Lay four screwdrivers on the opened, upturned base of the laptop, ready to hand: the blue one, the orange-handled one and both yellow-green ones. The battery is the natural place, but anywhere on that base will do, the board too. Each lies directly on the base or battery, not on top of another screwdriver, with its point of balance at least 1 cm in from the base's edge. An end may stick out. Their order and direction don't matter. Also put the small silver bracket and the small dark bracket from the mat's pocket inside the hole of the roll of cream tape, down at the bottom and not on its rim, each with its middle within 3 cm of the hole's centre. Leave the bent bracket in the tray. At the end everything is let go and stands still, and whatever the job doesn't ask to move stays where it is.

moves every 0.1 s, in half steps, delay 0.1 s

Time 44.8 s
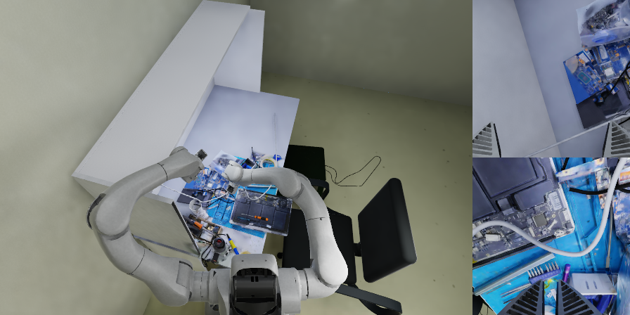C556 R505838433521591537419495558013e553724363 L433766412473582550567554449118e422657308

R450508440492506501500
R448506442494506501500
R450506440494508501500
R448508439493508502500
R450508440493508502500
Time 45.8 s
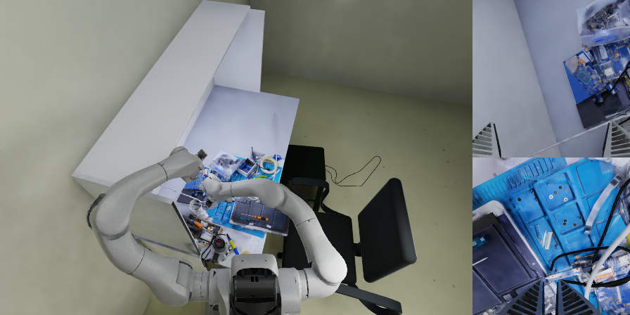C556 R482844409521594525426498568013e537734357 L433766412473582550567554449118e422657308

R492538487
R500536493
R500532493
R500526497
R501522498
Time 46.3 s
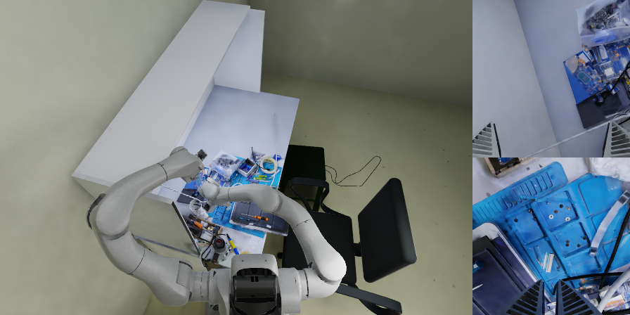C556 R480852406521595523428499569013e534741355 L433766412473582550567554449118e422657308

R501520498
R501518498
R501518498
R501518498e500526493
R500516500e502524494
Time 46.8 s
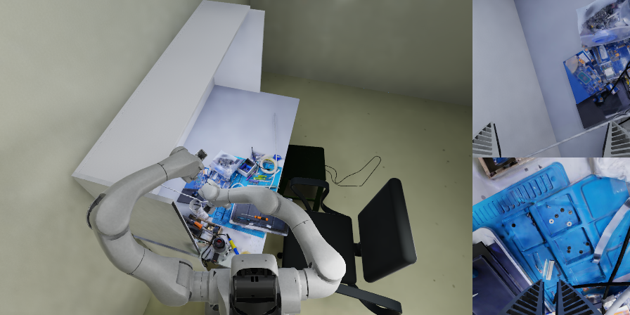C556 R480855406521595523428499569013e533744354 L433766412473582550567554449118e422657308

R503512492
R504506495
R502504497
R502504497
R502504497
hold
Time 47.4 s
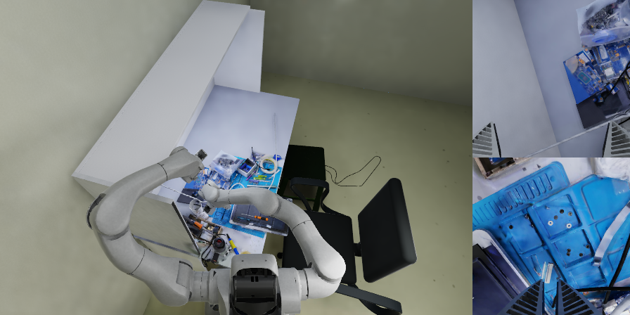C556 R480857406521595523428499569013e533747353 L433766412473582550567554449118e422657308

hold
hold
R502506501
R502512501
R502516501
R500510500
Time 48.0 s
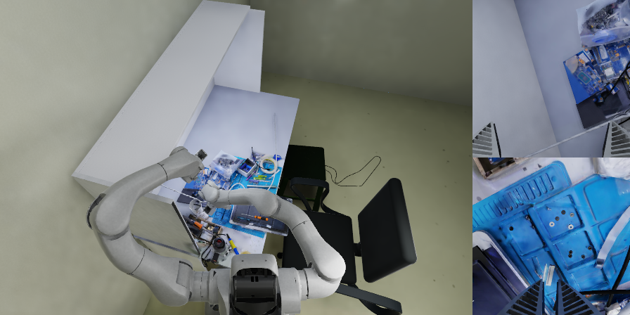C556 R480858406521595523428500569013e533748353 L433766412473582550567554449118e422657308

R500510500
R499512502
R499510502
R497508500
R498508503
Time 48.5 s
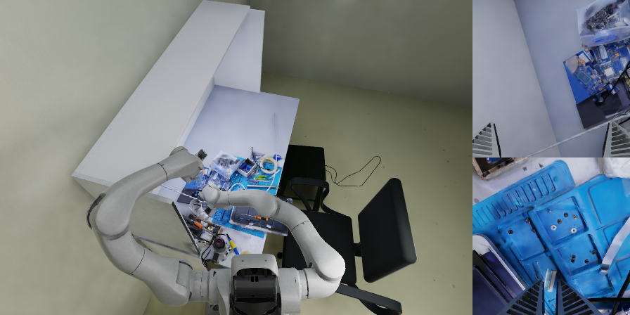C556 R480860405522595522428500569013e533750352 L433766412473582550567554449118e422657308

R498506503
R499504502
R499504502
R498502503
R498502503
R499504502
R499504502
R498502503
R498502503
R499504502
R499504502
R498504503
R498504503
R499502502
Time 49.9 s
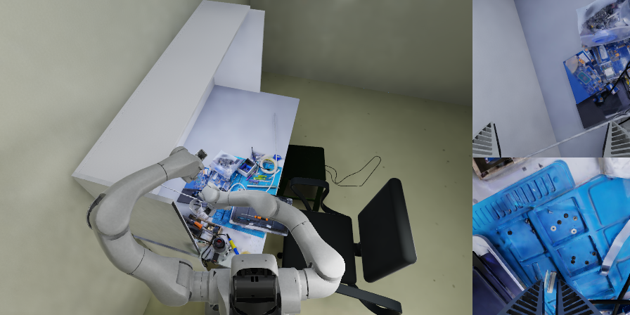C556 R480861405522595522428500569013e532750352 L433766412473582550567554449118e422657308

hold
R499502502502500501487
R499502502502500501487
hold
hold
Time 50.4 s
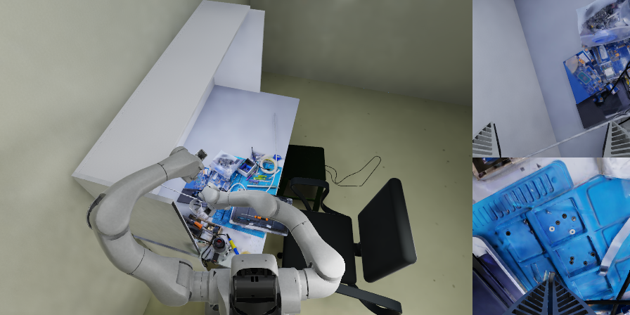C556 R480861406521595523428499569001e533750352 L433766412473582550567554449118e422657308

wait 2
R502482501
R502464501
R511432516
R524414528
R519438524
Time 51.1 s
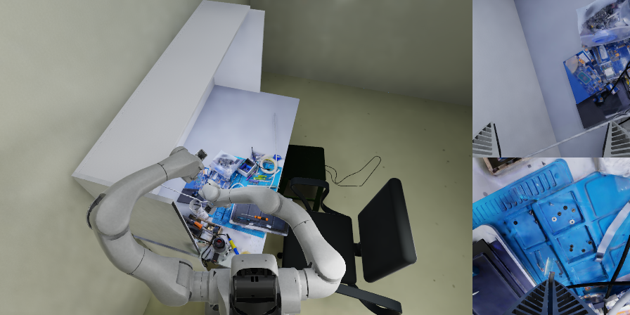C556 R481853407521595523427500569001e535745355 L433766412473582550567554449118e422657308

R508474513
R498496499
R498498496
R498498496
R498498496
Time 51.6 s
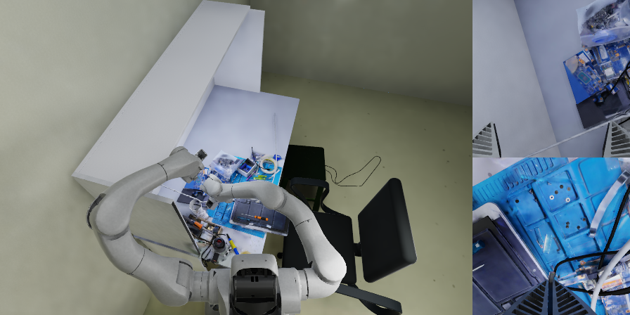C556 R483848409522595524428499569001e537739357 L433766412473582550567554449118e422657308

hold
hold
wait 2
R509468512500498500500
R519438521503494500500
R536450542507492500500
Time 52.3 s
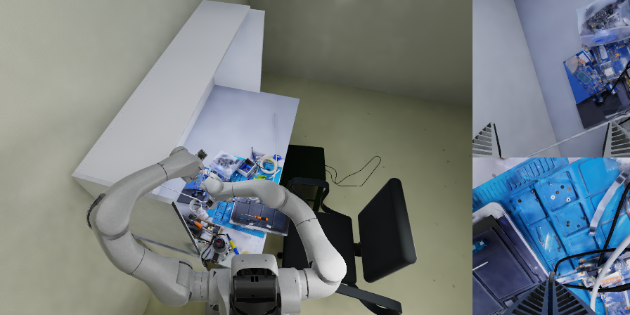C556 R484844410521595524427499568001e539737358 L433766412473582550567554449118e422657308

R547476555507492500500
R554490562507490500500
R540494547507492500500
R541498545506494502500
R547500555507492500500
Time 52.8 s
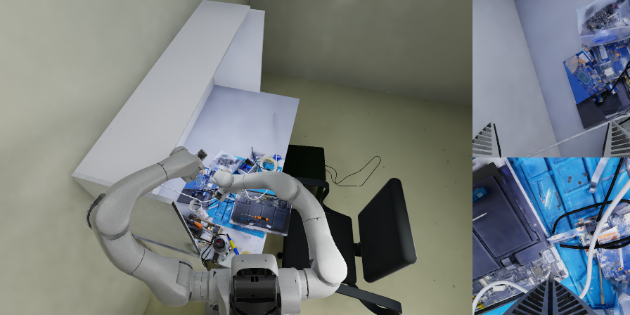C556 R493839420518594529423495564001e550730362 L433766412473582550567554449118e422657308

R556498562507490500500
R539498544506492499500
R541500545506492499500
R545500553507490500500e535486503
R556500559507492500500e542486504
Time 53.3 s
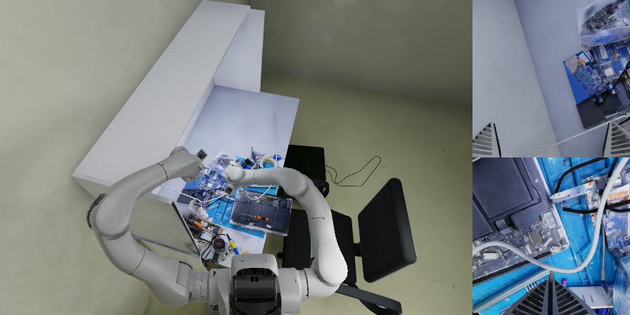C556 R504839432515592535419492558001e559728364 L433766412473582550567554449118e422657308

R538496543506494499500
R539498544506492499500
R547500555507490500500
R556500562507492500500
R542498544504494501500
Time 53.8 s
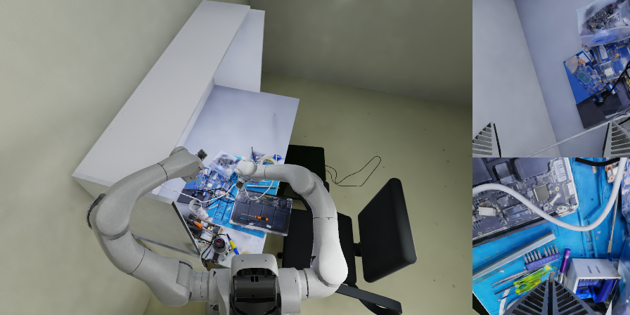C556 R514839444512591540415488552001e567726364 L433766412473582550567554449118e422657308

R542500544507494500500
R548500553507490500500
R556500559507490500500
R543500542506494499500
R542506541506494499500e525520496
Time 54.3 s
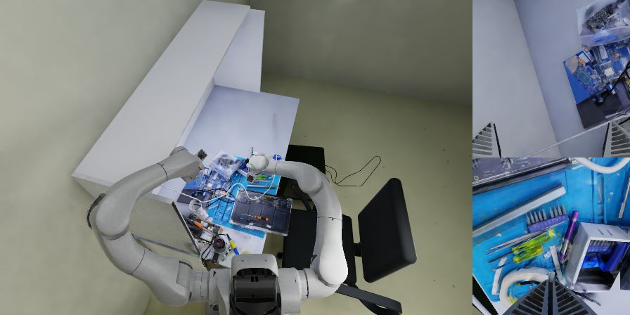C556 R525838456508589546413484546001e574726363 L433766412473582550567554449118e422657308

R546514549506490499500e526528495
R555520553504490501500
R539516534503494500500
R531536528506494499500
R523556532506490499500
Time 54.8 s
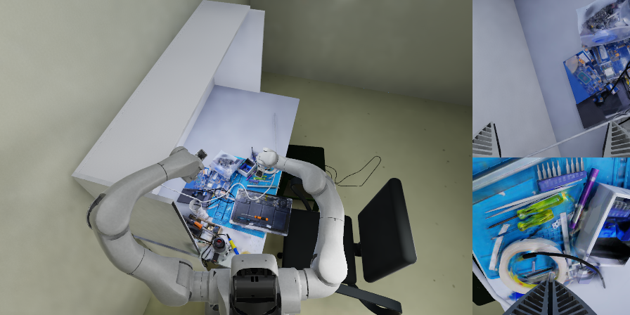C556 R534840467505586551410482540001e578731363 L433766412473582550567554449118e422657308

R527564527503490500500
R520554520503492500500
R516548512
R510544507
R506538505
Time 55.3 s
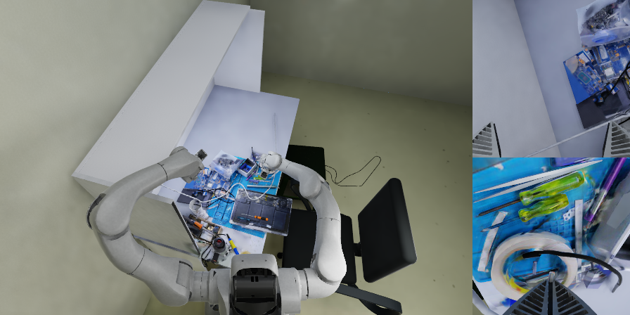C556 R538850474501584554409479535001e577741362 L433766412473582550567554449118e422657308

R505534504
R503528502
R503524500
R503520500
R503518500
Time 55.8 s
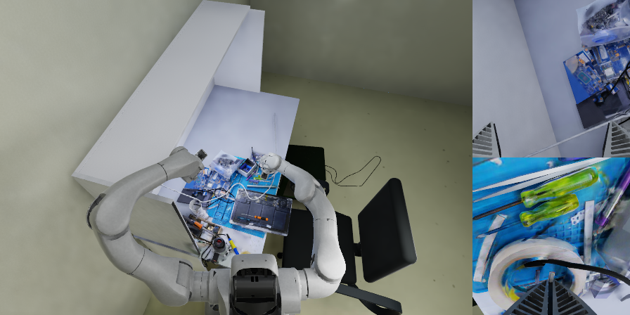C556 R539856476502584554409480535001e573747361 L433766412473582550567554449118e422657308

R502520501
R502520501
R501516498
R498510496
R500506497
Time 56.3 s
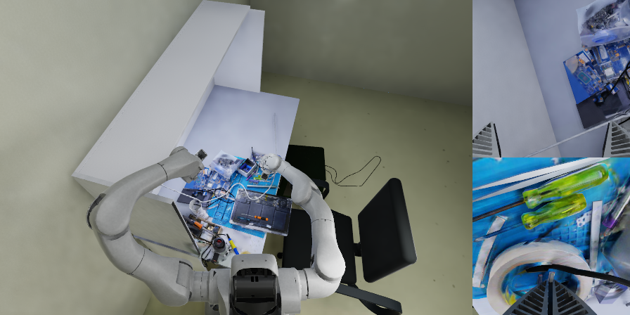C556 R539858476502584554409480535001e571751360 L433766412473582550567554449118e422657308

R500504497
R500504497
R500504497
R501504498
R500504497
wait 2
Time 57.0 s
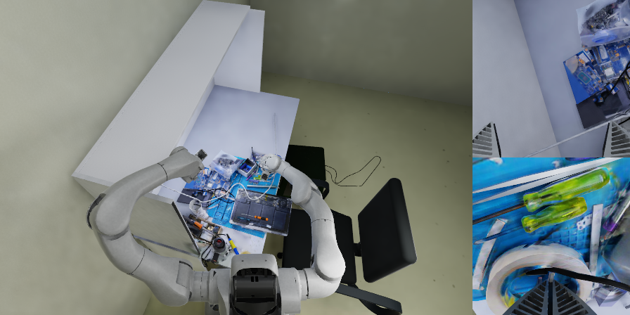C556 R539859476502584554408480534001e571751360 L433766412473582550567554449118e422657308

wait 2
R502500501501500498514
R502500501501500498511
R502478491499504502509
R499458482499510504500
R500452483498524509500
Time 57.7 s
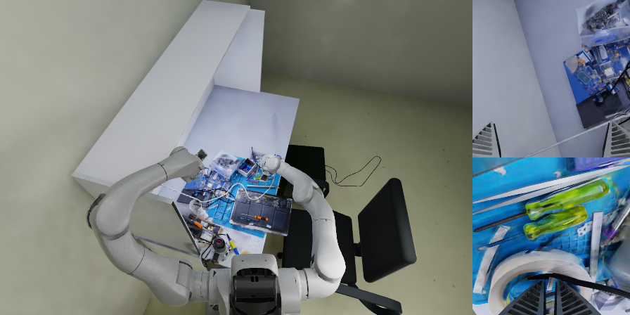C556 R539858474502585553408481535010e572749361 L433766412473582550567554449118e422657308

R500460487496534512500
R501470486495538514500
R499476482492538514500
R499482477492538514500
R502484477495538514500
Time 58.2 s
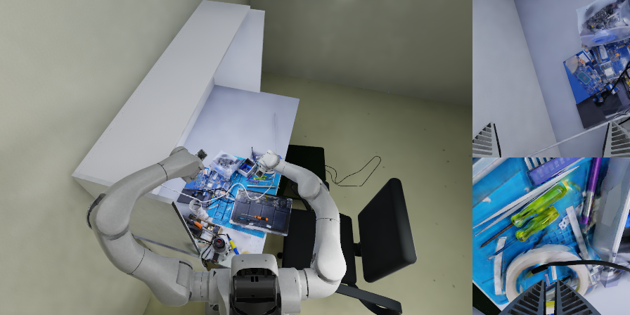C556 R539851469508588547425474561010e575743362 L433766412473582550567554449118e422657308

R500490473495538514500
R501494471493538512500
R503498470492538514500
R501502466492536514500
R502504464492536514500
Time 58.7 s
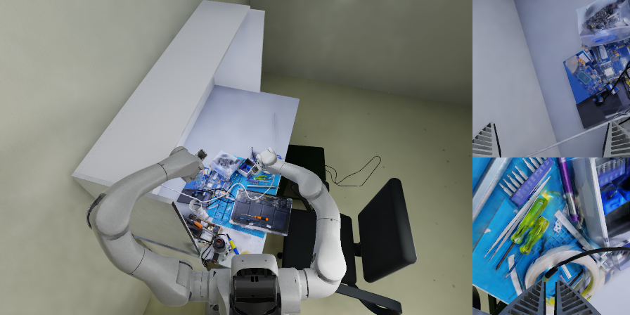C556 R539849462512591539452471582010e574743362 L433766412473582550567554449118e422657308

R502504464490538513500e495520496
R503504465490538513500e492522497
R509508464492538511500
R505506476494524508500
R501506478494520508500
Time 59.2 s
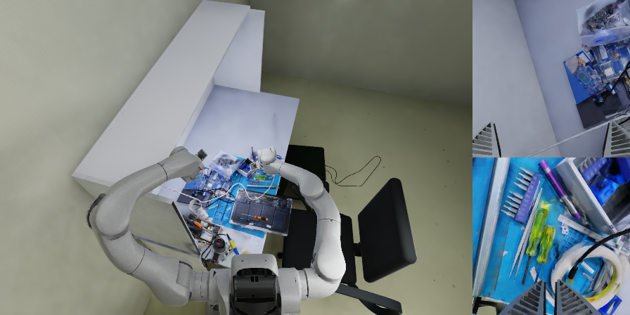C556 R540849455512595530481472594010e573745362 L433766412473582550567554449118e422657308

R498506476494524511500
R502506477494524508500
R501504486496514505500
R497506488496512505500
R496510485496514505500
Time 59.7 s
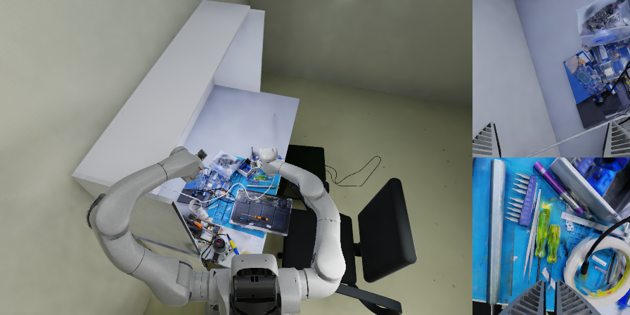C556 R541849452511596526498475597010e572747361 L433766412473582550567554449118e422657308

R499512484496514505500
R498510486497514508500
R498508489498514506500
R500506493498508503500
R496504495
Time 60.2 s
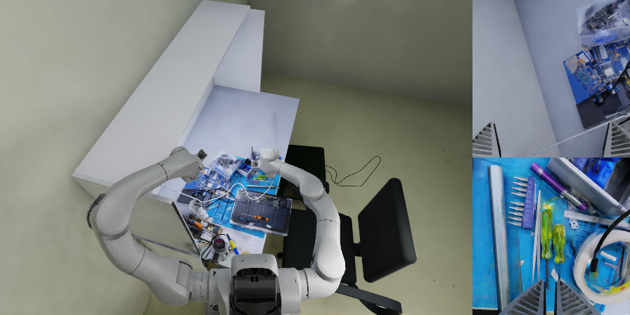C556 R541851449510597523509476597010e572748361 L433766412473582550567554449118e422657308

R494502495
R492502494
R493502492
R495502496
hold
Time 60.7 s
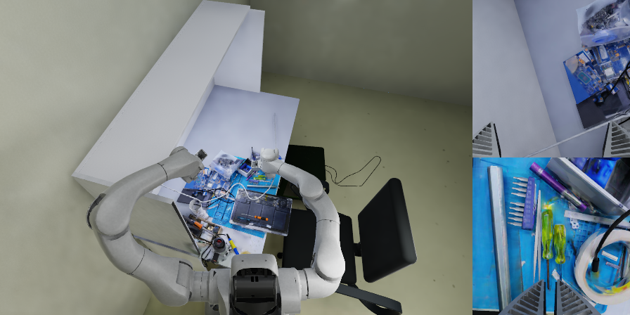C556 R541852449510597522509477597010e571748361 L433766412473582550567554449118e422657308

hold
hold
hold
R499514502
R498524503500498500500
R499524504
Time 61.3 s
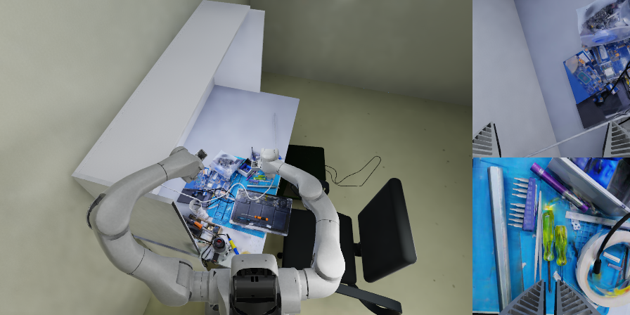C556 R540853449509597522510478597010e571749361 L433766412473582550567554449118e422657308

R502520507
R506518509
R506516509
R507512508
R507506508
